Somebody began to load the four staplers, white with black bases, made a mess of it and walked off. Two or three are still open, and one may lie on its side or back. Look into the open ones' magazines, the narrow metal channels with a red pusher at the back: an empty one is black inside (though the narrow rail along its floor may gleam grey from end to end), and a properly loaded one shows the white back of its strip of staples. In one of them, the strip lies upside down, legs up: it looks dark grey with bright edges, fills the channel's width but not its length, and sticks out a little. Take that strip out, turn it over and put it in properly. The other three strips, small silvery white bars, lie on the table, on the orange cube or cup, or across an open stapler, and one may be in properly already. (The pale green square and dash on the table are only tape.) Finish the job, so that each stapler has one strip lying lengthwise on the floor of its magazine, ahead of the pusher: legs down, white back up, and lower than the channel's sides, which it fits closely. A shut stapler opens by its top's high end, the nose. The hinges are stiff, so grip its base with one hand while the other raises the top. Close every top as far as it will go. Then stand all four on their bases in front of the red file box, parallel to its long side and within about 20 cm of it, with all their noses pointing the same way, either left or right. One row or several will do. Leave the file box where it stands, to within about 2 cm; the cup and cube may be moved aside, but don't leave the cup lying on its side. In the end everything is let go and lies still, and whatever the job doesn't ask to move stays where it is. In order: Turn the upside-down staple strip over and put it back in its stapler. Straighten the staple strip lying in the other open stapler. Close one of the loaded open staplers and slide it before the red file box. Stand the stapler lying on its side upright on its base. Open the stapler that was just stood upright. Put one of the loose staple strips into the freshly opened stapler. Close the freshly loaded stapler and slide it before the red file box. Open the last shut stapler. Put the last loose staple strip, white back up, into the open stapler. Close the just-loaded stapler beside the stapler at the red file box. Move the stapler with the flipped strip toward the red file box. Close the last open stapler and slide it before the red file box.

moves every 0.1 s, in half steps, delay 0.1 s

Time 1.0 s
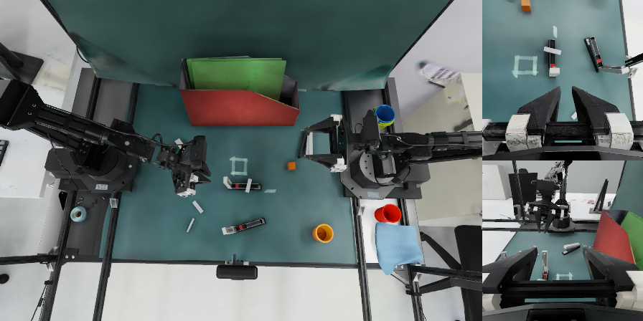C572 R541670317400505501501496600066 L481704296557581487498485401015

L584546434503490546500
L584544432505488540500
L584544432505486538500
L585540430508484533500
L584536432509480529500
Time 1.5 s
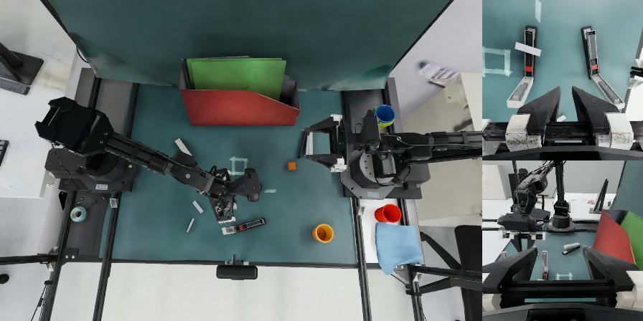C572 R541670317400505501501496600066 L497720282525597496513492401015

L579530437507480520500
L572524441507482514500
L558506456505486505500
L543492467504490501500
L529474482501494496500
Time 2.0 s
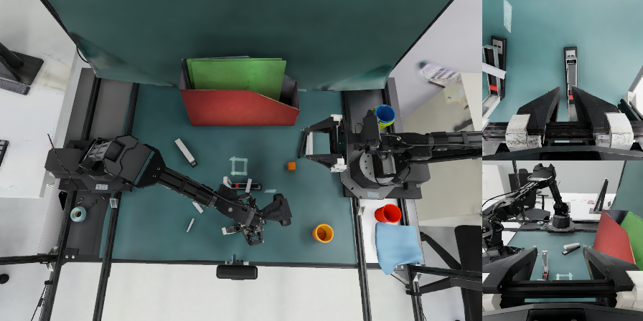C572 R541670317400505501501496600066 L509731271510599504524501403015

L518466492499496494500
L513460497498498493500
L513460499498498491500
L511460498498498491500
L511462498498498491500
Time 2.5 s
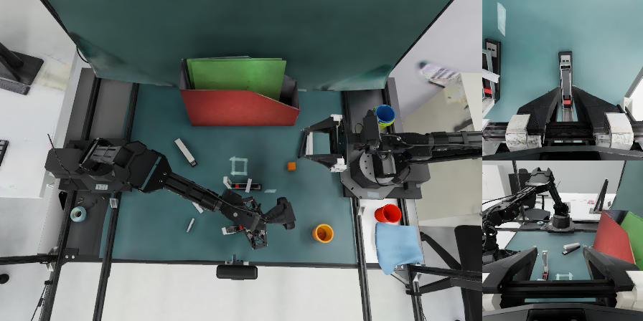C572 R541670317400505501501496600066 L510732270509599506526503403015

L511462498496498493500
L507466498498500493500
L504474499
L502486500
L500494500
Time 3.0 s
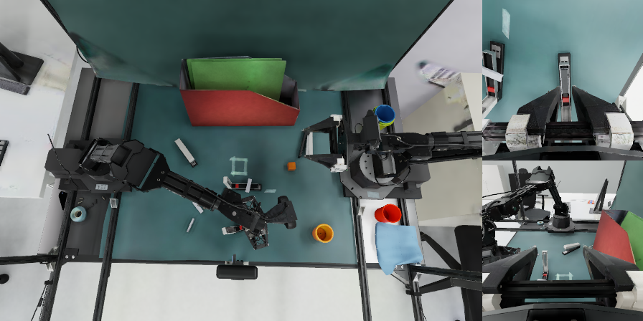C572 R541670317400505501501496600066 L512728269512599505526501403015

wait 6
L502508500
L501516502500498500500
L503528503
L505538505500496502500
L502548509
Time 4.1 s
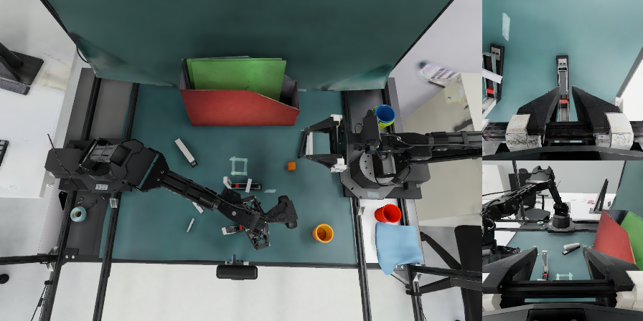C572 R541670317400505501501496600066 L513728269515599504527500404015

L497554512502496507500
L495548511502498507500
L493542513502498507500
L491540512502498507500
L490536514502498507500
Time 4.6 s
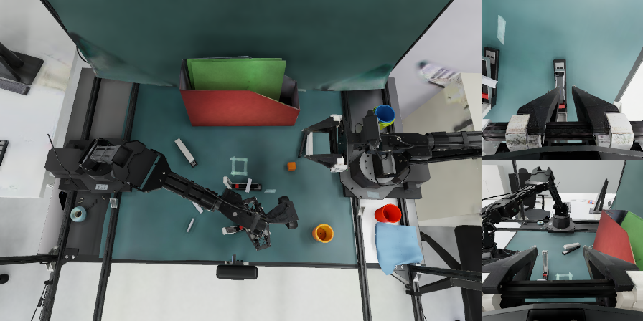C572 R541670317400505501501496600066 L514730268516599503527498404015

L490534514502498509500
L491534512504498509500
L493528511502498507500
L496516509
L499506504
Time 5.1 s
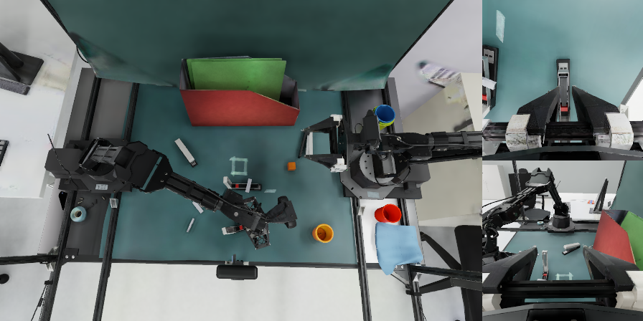C572 R541670317400505501501496600066 L513734270513599504528500404015

L500504500
hold
hold
hold
hold
L502502500
L501500502
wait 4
L501500502
hold
hold
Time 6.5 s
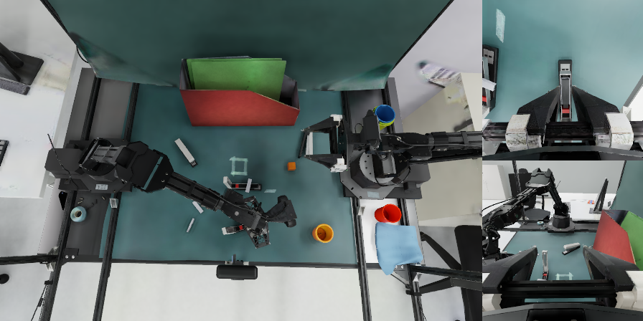C572 R541670317400505501501496600066 L513735270512599504529501404015

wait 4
L502502500
L500506500
L502510500
L500514500
L502510500
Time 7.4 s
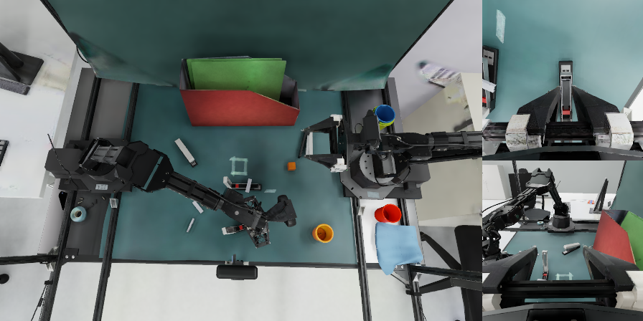C572 R541670317400505501501496600066 L513736270513599504529500404015

L500510502
L500508502
L500508502
L500508502
L498508500
L500506502
L500506502
L498504500
L500504502
L500504500
L500504502
L498504500
L500506500
L500504500
L500504500500500500486
L500504502502500500486
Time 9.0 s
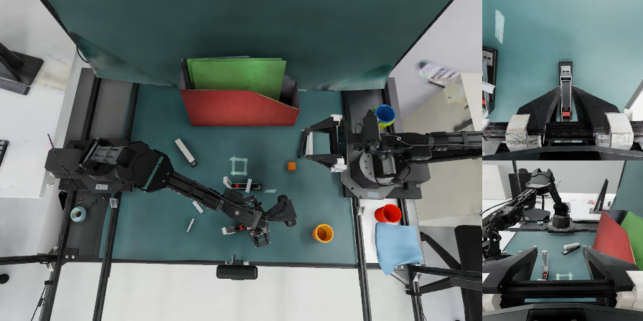C572 R541670317400505501501496600066 L513736270513599504529500404013

L498506501502500500490
L500504502502500500490
L500506502501500502490
L498504500
L498504500
L500504502
L500506502
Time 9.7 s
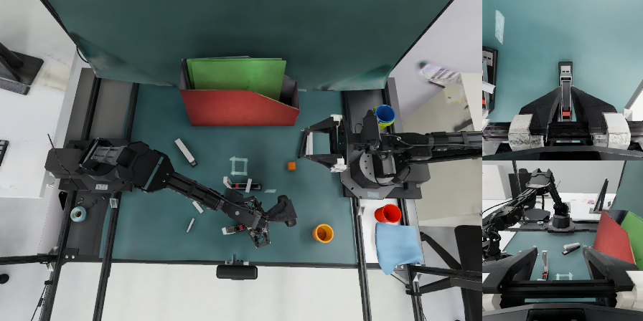C572 R541670317400505501501496600066 L513736270513599504529500404011

L498504500
L498504500
L500504502
L498504500
L498506500
L498504500
R497498497510498502465 L500498500
R495496495517498504465 L500490500
R489490487539496508479 L503470503499500498490
R484488480555494511500 L507450506
R479484474566496516500 L515424516490498483490
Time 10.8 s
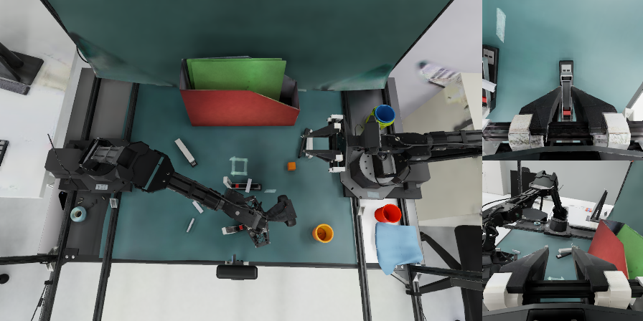C572 R540669315400500498498472596032 L512736271511599505529501404011

R479478474573498520500 L519402523482498471490
R478480474573500520500 L520394536472494454490
R477480476576504518500 L512400542466492444490
R477488476576508516500 L509406547465488434490
R478494474575510514500 L507410549466486430490
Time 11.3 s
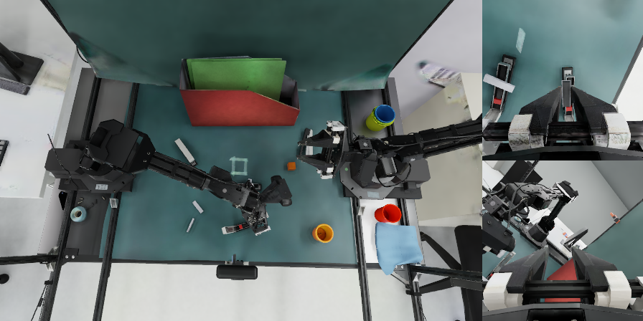C572 R535666308401489495506420559032 L516721279539591488531474408011

R477516476574512508500 L507412547470484427490
R479536476576514502500 L505414548473482425490
R479554478579514497500 L503416548475480426490
R480568479580514493500 L502416550477480424490
R482574479585514490500 L502418550483478426490
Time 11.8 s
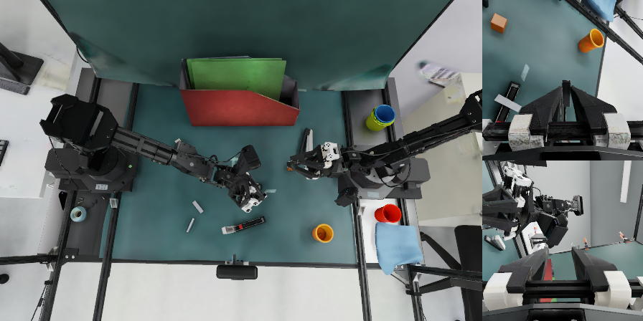C572 R530673303401490496510401503032 L517708288578559481522445420011

R484574480589514489500 L501420554487476425490
R486568482585512490500 L500424551490476432490
R486562482580510491500 L496430549493478437490
R490546489560508492500 L497448538497484452490
R492528492542506496500 L498468526500488467490
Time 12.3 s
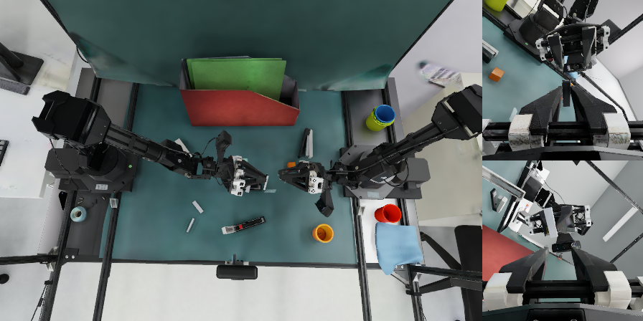C572 R526692298400501502498425434032 L519692300599508494501430429011

R495506495520504501500 L497488514502494484490
R497494497505502503500 L497498503501496494490
R498488500
R498490500
R498488500 L499502496
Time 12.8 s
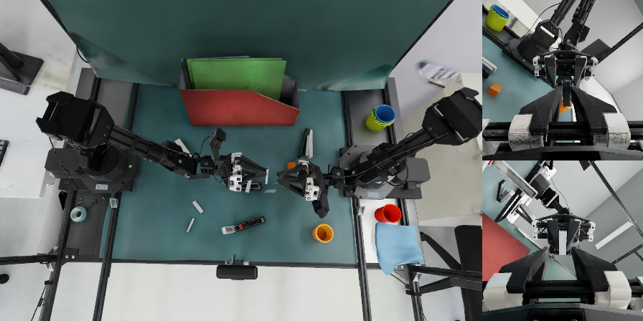C572 R526694298400501504496431427032 L519690302600501497499429430011

R498488500 L499500496
R498488500
R500490500 L499502496
R500494500 L499504496
L499502496
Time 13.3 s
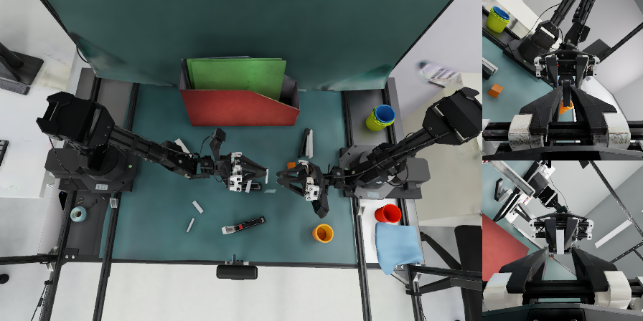C572 R526693298400500504497431428032 L519690302600501497499430429011

hold
hold
hold
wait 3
R490502498
R483506496
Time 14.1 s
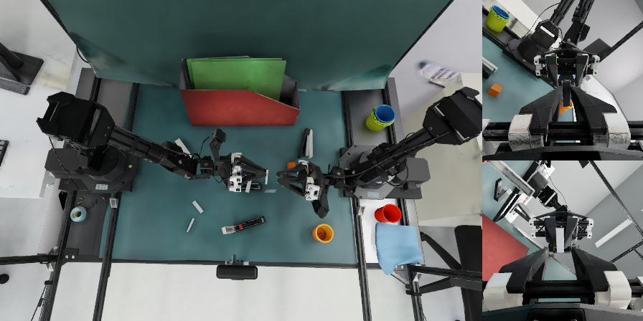C572 R525692297400500504498430428032 L519690302600501497499430429011

R468510496500498498500
R459514500
R464510504
R475510502
R485508503
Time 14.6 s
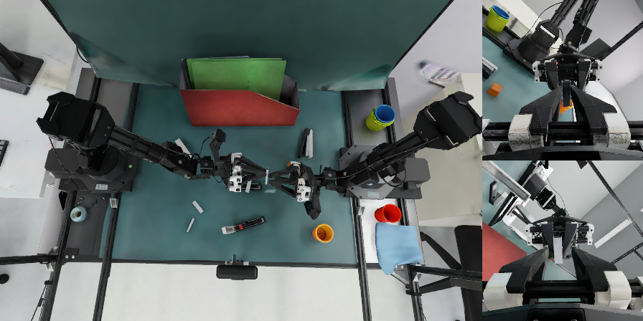C572 R519693296400499503499430429032 L519691302600501497499430429011

R493510502
R497506503
R498506501
R499506504
R499506504
R499504504
R500504502
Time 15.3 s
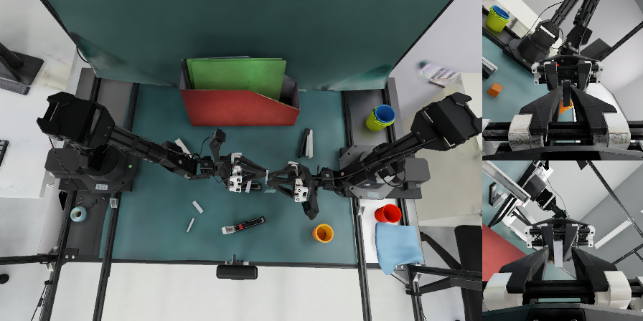C572 R518694297400500503498430428032 L519691302600501497499430429011

hold
hold
hold
R500500500498500500467
R500500500498500500467
R500500500500500500482
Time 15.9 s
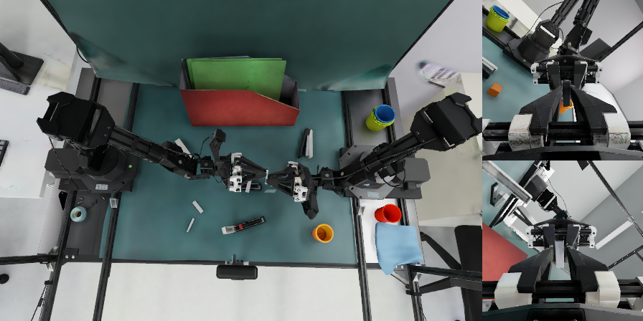C572 R518694297400501503497430429012 L519691302600501497499430429011

R500498500500500500489
R500498500500500500489
R500500500500500500489
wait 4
L500500502500500500518
L500498502500500500518
L500500502500500500514
hold
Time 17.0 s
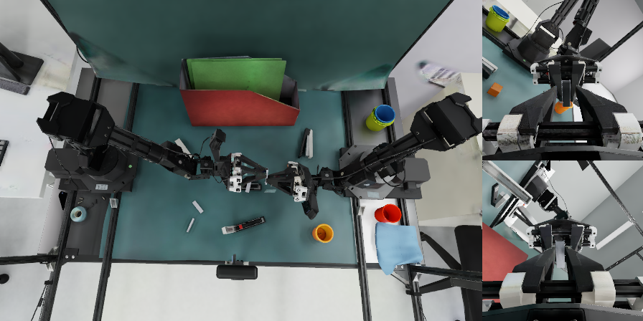C572 R518694297400501503497430429012 L519691302600501497499430429028

hold
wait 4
L496500501
R502498500 L494498499
R507504496501496494490 L479496501
R510508492500494490490 L465492500
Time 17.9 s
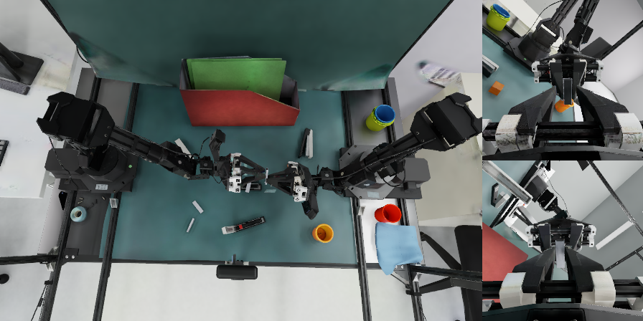C572 R518694297400502502497430429012 L517692302600502497499430428028

R513522481506486475490 L444490501502502500500
R513534472509478463490 L430492499503504505500
R507544465514470452490 L412496499512508519500
R497546462520466445490 L401500503519512531500
R491544459525464440490 L389506506528518544500
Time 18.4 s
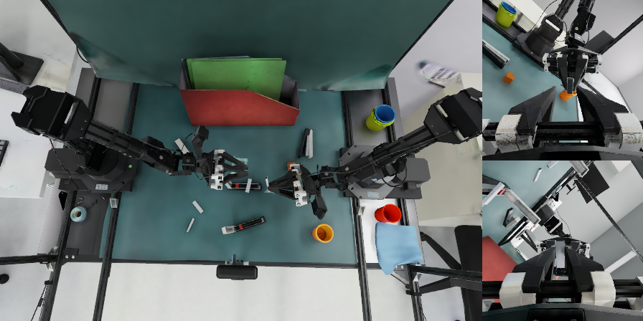C572 R520702290406530487491437423012 L501691303599512494504435424028

R491544459527462439490 L382514510535522552500
R492544457530458437490 L378518520540524557500
R493548459533456434490 L377522522542524557500
R495548462537454433490 L375522521542526557500
R495548462541450432490 L375522521543528560500
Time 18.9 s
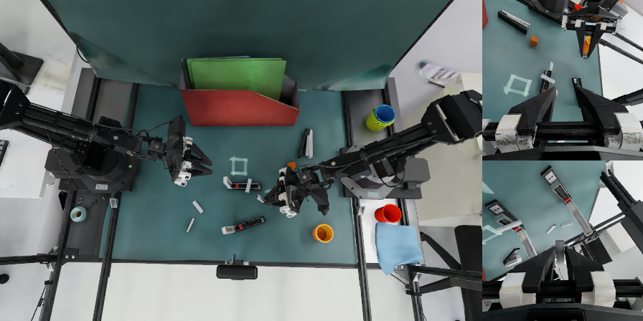C572 R518712281439575474494463408012 L474693306584553486507463407028

R495548462544448428490 L375522521542532564500
R497546460544446428490 L380512520541534568500
R499546461546448431490 L390504521537534569500
R501544461545450433490 L397502518532532570500
R497544468537460447490 L425498511524524555500
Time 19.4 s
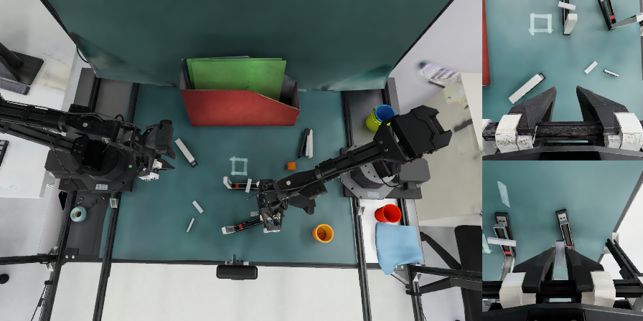C572 R517723274494599492519493402012 L446697311543590492492494400028

R494542472528470460490 L449498506518518544500
R494532482516482477490 L478498499508512525500
R495522488509490490490 L497496497503506513500
R497508495503494497490 L507496496
R501500496 L509496496
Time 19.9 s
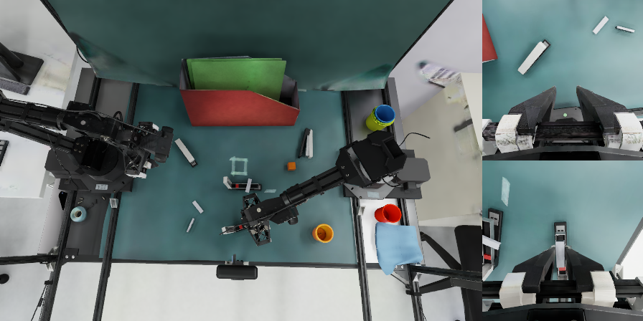C572 R515730271512599505530501405012 L438697313526597496485500401028

R503494495 L509496496
R505492495 L509496496
R505490495 L507496496
R505492495 L503498497
R503492497
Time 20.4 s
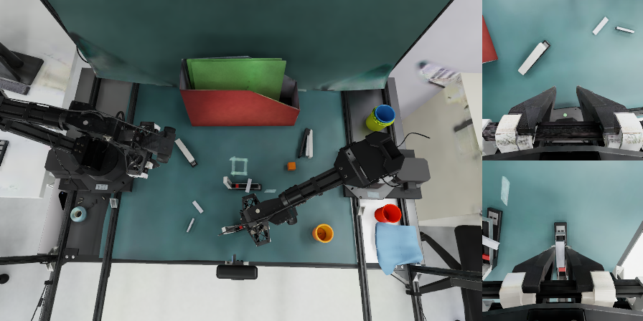C572 R515731271512599505531501405012 L439697313525597496485500401028

R503492497
R500494498
R500494500
R500494500
R500494500
R498494500
R498496500
hold
R498496500
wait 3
R494504499
R490514498
